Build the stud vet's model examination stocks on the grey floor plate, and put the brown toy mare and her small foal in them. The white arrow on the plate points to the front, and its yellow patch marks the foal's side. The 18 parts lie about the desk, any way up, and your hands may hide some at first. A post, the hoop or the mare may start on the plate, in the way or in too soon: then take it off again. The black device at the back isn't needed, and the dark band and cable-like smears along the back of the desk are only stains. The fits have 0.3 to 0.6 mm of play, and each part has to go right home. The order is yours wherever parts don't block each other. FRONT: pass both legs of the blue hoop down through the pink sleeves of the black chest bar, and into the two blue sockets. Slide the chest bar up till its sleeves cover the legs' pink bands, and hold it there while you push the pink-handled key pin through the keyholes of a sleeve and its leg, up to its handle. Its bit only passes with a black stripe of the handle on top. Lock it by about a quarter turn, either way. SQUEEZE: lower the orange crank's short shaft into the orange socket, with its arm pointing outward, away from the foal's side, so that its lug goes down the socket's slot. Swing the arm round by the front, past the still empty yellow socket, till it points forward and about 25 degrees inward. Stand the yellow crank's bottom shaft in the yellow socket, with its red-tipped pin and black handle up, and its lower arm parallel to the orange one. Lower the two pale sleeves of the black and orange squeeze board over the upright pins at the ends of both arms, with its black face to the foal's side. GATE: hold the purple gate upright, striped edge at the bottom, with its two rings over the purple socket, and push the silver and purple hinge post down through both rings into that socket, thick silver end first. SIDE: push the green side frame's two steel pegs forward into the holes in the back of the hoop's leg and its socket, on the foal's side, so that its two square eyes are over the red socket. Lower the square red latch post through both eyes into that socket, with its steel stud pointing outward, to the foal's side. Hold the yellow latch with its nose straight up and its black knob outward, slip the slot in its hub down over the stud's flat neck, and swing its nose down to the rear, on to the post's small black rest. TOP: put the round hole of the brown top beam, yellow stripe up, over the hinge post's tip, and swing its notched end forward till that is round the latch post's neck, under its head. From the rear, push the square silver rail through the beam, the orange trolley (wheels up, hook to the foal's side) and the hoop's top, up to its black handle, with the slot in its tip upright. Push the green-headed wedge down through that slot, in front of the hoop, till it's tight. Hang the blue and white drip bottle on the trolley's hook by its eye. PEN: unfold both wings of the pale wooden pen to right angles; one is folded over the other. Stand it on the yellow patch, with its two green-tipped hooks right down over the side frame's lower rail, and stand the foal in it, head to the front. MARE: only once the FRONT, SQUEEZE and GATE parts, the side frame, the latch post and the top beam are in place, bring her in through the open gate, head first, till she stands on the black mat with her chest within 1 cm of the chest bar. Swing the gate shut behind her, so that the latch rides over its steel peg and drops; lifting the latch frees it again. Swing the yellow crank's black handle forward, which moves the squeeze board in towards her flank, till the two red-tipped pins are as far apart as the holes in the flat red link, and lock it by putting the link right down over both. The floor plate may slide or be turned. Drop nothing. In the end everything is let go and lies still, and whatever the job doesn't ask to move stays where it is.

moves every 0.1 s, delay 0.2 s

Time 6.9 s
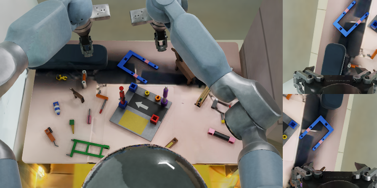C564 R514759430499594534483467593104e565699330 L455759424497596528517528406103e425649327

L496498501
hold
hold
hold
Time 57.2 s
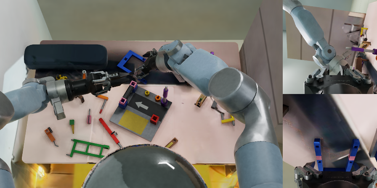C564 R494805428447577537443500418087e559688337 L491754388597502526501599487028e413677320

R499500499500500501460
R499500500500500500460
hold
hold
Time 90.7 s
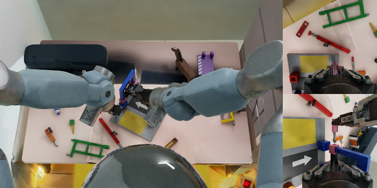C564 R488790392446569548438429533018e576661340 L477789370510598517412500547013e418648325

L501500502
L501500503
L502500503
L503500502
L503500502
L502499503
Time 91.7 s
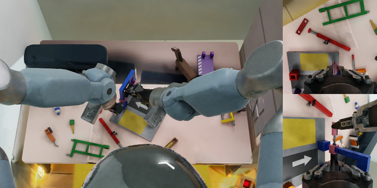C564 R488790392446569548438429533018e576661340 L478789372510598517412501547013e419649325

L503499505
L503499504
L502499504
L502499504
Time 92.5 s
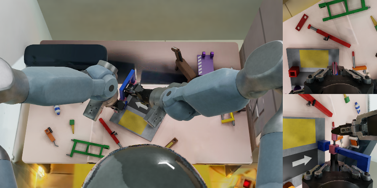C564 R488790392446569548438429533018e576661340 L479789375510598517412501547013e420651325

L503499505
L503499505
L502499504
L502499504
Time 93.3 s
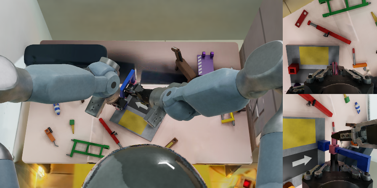C564 R488790392446569548438429533018e576661340 L481789377510598517412501547013e421651326

L501499502e497503499
L501499502
L501499502
L501499502
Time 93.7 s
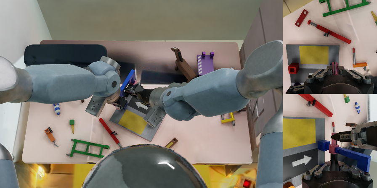C564 R488790392446569548438429533018e575661341 L481789377510598517412501547013e421652326

L501499502
L501499502
L500500500
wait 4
Re487492504
Re475484507
Re469482508
Re476487505
hold
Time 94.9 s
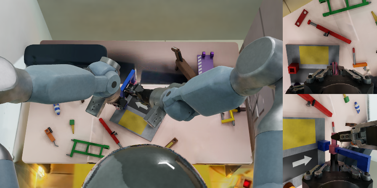C564 R488790392446569548438429533018e569657342 L481789377510598517412501547013e421652326

hold
hold
hold
R500500500500500500514
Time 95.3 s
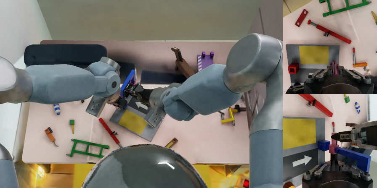C564 R488790392446569548438429533018e565655343 L481789377510598517412501547013e421652326

R500500500500500500508
R507492493500500500506 L500500500500500500514
R510483482e524486495 L500500500500500500512
R510483478501500504500e530493493 L498485498502500498509
R503487475503500508500 L494471495503500497500
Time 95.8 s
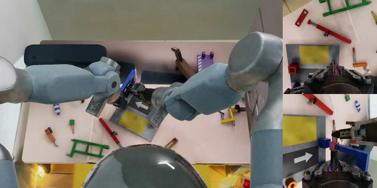C564 R492787391448569550437429532025e568654342 L481789377510598518412501547022e419651325

R495496476504500510500 L486467493497500497500
R492504478505501510500 L482471492491500497500
R491506481505501510500 L480474497491499497500
R490505482504500510500 L478474499491498497500e497471493
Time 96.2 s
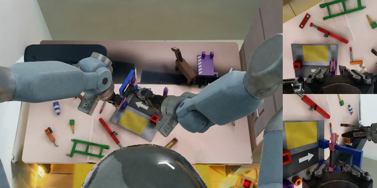C564 R493783385441558555447420527025e577657340 L477778374515598514412507547023e414643322

R492504486504501510500 L476473498489498497500e503468494
R492503487505501510500 L470472500489499498500
R494503490503500506500 L478483502493499499500
R494504490504501507500 L479484500493498498500e523471500
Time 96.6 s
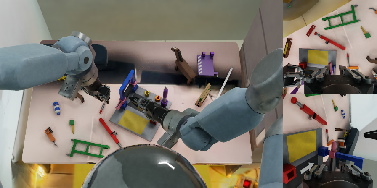C564 R491785380434545560459411522025e580668338 L469766372521598499412519544023e414633320

R491500490506501510500 L477479494489498497500e547458504
R493507483505501510500 L464474502489497500500
R492505485507502512500 L460478502488495499500
R491505484508502513500 L460481500486494497500
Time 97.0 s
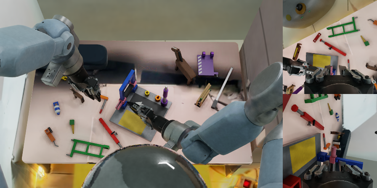C564 R489786376430533563470406515025e582680335 L462758370528595485413532538023e424624320

R493506488504501508500e494528490 L468489501491496499500
R486505502502500505500 L470502502494492499500
R477502514502500504500 L476508496492487495500
R483502509 L478509496494491498500
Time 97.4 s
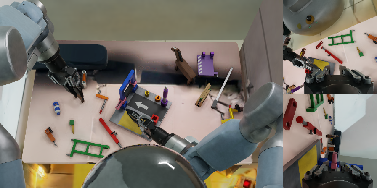C564 R487788373428519567482402509025e580691331 L453752369537589475413543526023e437623323

R487501507 L484510499503491502500
R488503508 L490510501510487503500
R488500505 L487509494511486504500e475469482
R494499501 L490509492512487504500e471470480
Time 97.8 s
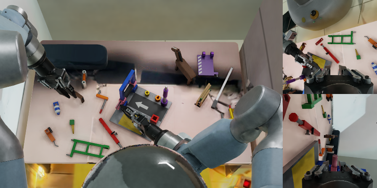C564 R481789377428518567483402508025e576694331 L446756370541590485410543513023e435623323

R497500498 L499506494514488503500
R497500497 L500507492513489504500
R497500498 L497508490511490504500e477485484
R497499498 L495508490509491504500e468492485
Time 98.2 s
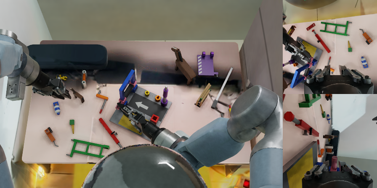C564 R480789378428517567484402508025e575694331 L442760371534593512406534505023e427613316

R498499499 L500505493508492502500
L502505495507493502500
L499506495507493502500e478502492
L498506495508493503500e473505492
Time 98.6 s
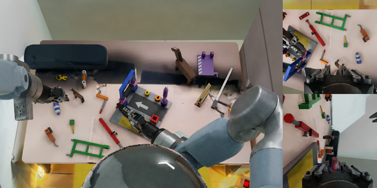C564 R480789378428517567484402508025e575695331 L440762370525592529404527498023e420610311

L501504495505495501500
L504503493
L500502496
L499502497
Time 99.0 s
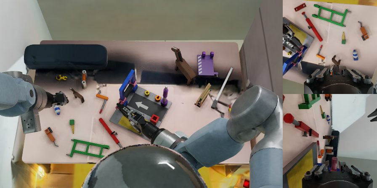C564 R480789378428517567484402508025e575695331 L440763370521590537403525494023e415610309

L499502497
L499502498
L499501498
hold
hold
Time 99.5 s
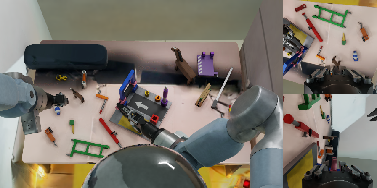C564 R480789377428517567484402508025e575695331 L440763369521591537403525493023e415610309

R500500500500500500475
R500500500500500500475
R500500500500500500485
R500500500500500500487
R500500500500500500487
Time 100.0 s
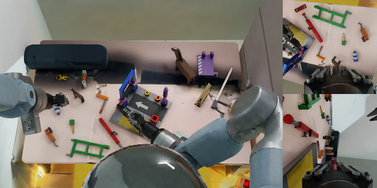C564 R480789377428517567484402508014e575692332 L439764369521591537403525493023e415610309

R500500500500500500487
R500501500496500493490
R500501501492500486490
R501501500489499483490
R502501499489500483490
R502501499490500483490
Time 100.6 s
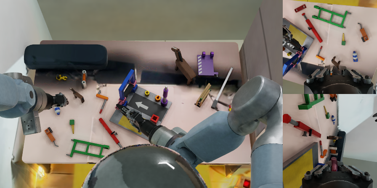C564 R479789378432534564469407517014e573684336 L439763369521591537403525493023e415610309

R502501499490500483490
R502501499490500482490
R502501499490500482490
R502501499490499483490
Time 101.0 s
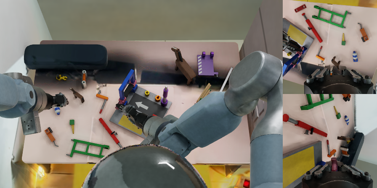C564 R480789377446562557444423530014e566665341 L439763369521591537403525493023e415610309

R502501500490499483490
R502500500490500483490
R502500500491500483490e478479501
R502500500491500483490e481486500
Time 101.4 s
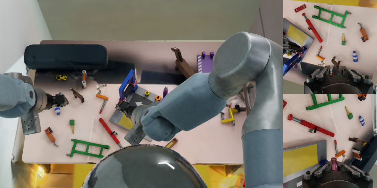C564 R480790377462579548428442539014e556653343 L439763369520591537403525493023e415610309

R501500501490501484490
R501501501490500484490
R502501502490500483490
R502501502490500483490e494520501
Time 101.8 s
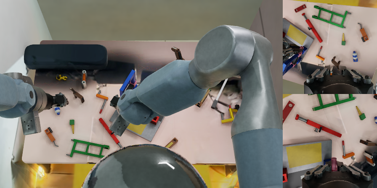C564 R481790377483592536417467544013e547648343 L439763369520591537403525493023e415610309

R501501502490501484490e503536502
R501501501490502484490
R501501501490503484490
R500502501494503491490
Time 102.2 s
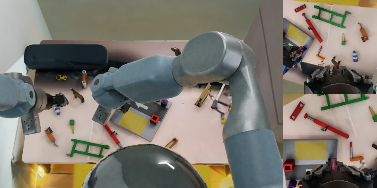C564 R481790376508597524411497545013e542657342 L439763369520591537403525493023e415610309

R499504500498504500490
R501501501
R502501500
R502501500
